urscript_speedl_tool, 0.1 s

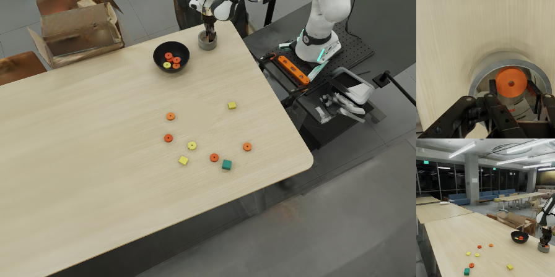R 11 1257 1196, 2 100 -1, 29 -1 -96, 35. Camera 1303, 0 89 45, 100 0 0

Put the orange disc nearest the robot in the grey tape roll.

speedl(in_tool([0.005, -0.001, 0.001, 0.00, 0.00, 0.00]), a=5)
rq_move(255)
